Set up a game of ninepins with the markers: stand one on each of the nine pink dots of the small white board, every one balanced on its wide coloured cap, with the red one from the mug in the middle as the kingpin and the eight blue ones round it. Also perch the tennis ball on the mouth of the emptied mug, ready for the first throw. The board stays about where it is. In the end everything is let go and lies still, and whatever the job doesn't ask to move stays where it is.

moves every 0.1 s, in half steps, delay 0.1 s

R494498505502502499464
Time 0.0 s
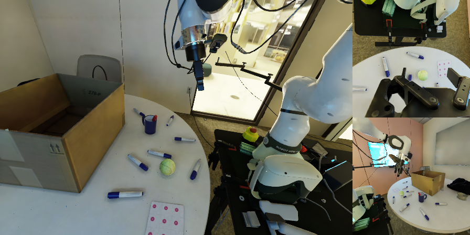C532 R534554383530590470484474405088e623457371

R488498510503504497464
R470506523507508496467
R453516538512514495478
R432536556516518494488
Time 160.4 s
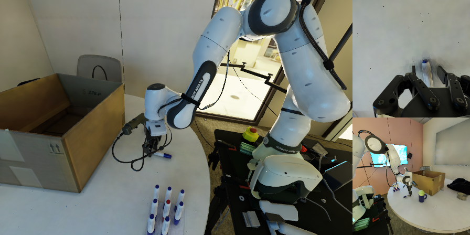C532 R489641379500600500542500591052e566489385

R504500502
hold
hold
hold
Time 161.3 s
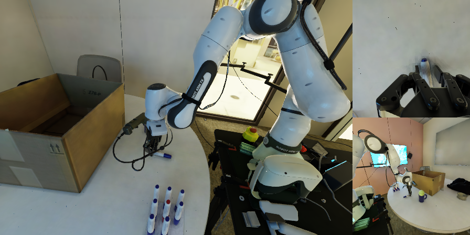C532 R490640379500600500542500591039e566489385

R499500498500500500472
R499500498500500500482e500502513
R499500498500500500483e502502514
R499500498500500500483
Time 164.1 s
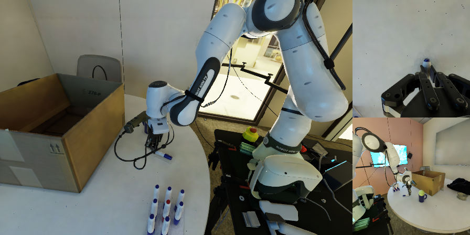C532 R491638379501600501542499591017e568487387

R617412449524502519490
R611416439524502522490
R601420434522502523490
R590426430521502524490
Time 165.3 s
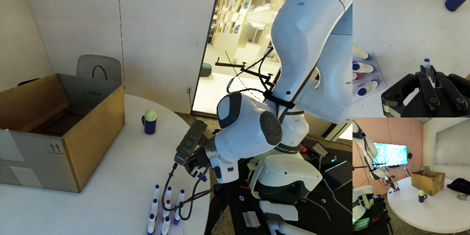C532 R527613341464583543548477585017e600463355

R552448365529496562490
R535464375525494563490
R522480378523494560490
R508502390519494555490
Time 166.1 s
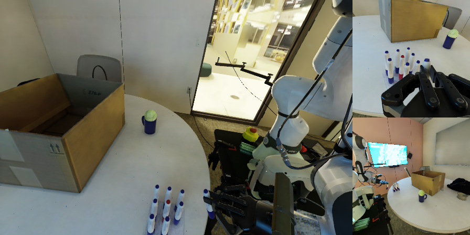C532 R535601305421532553552489585017e600474327

R471534438512490551490
R460538450509492545490
R452540457510492539490
R447544472508496528490
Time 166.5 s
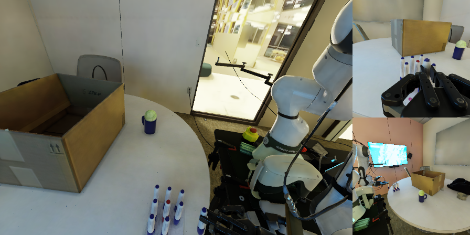C532 R531604295413509548548497588017e595488313

R444544485506498519490
R459536498504500510490
R473528505504502505490
R490514506
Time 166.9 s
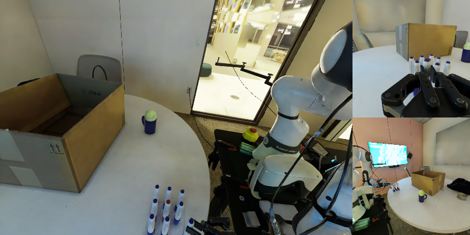C532 R523610292411500546546501589017e591499306

R500506506
R502502506
R504500507
R504502507
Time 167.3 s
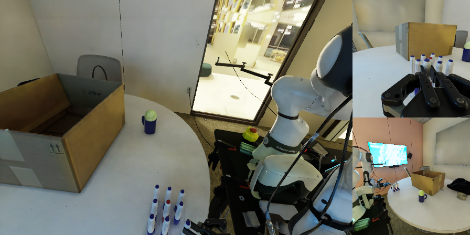C532 R522611291412499547547501588017e591501306

R504500507
R502504509
R498508510
R494514511
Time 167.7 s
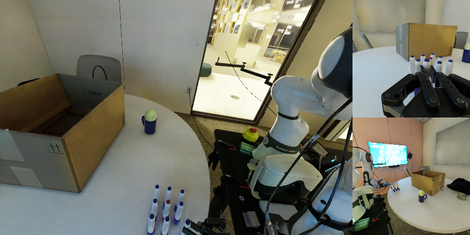C532 R521611292411498546546500589017e591501305

R489518512
R485520510
R485524507
R487522503
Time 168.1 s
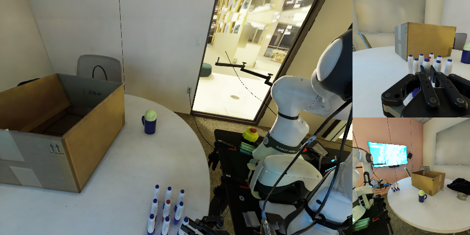C532 R520612294412497547547499588017e591503305

R489522499
R490518498
R492514497
R492512497
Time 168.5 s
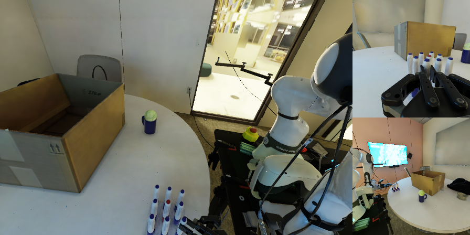C532 R520614295412497547547498588017e590504304

R495510497
R496510498
R496508501
R496506501
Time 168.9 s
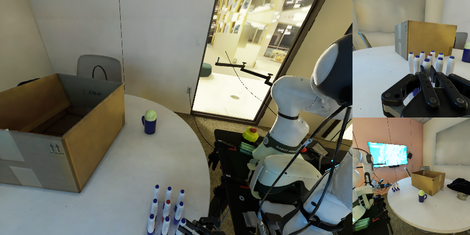C532 R519615294412497547547499588017e590505304

R497504503
hold
hold
hold
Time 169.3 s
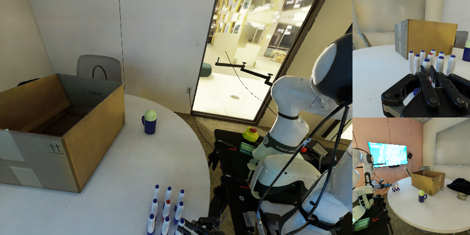C532 R519615294412498547547499588017e590505304

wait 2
R503500500500500500525
R502500499500500500525
R502500499500500500525
R502500499500500500516
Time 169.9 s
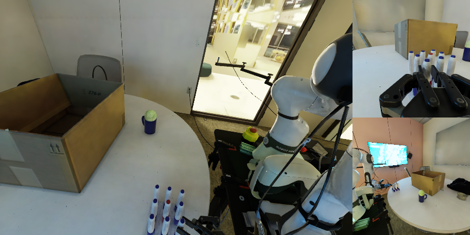C532 R519615294412498547547499588030e590505304

R507496496500500500507
R513492494
R528482486
R541470480
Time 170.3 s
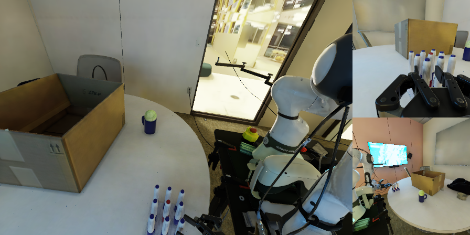C532 R519616294412499547547500588042e590504304

R557444474
R567418474
R559398483
R544390493504502502500
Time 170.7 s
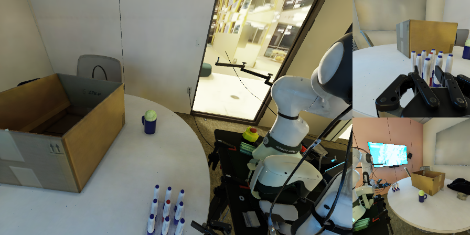C532 R525612289411500546546502589042e592502305

R532394504507502502540
R526404512508504501540
R529420512508504501540
R533434508510504499533
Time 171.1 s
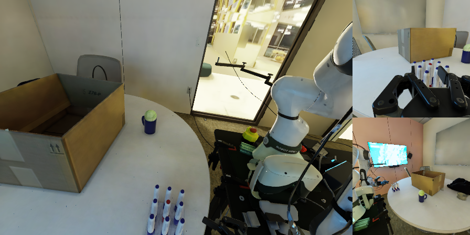C532 R528601286411500545545503589059e596494307

R532450507510504499523
R531460508510504499513
R525466510508504501500
R520470511508504501500
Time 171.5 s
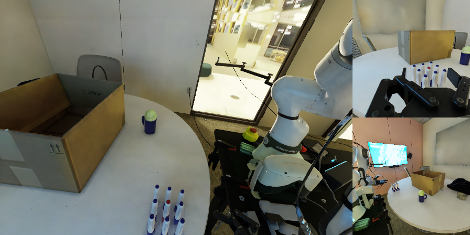C532 R530597286411501545545503589088e597491309

R518472511508504501500
R518472511508504501500
R518472511508504501500
R518472511508504501500
R514474507507502502500
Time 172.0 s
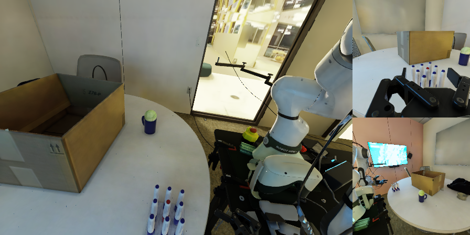C532 R531597286411500546546502589088e598490309

R511482504
R504490502
hold
R497502503
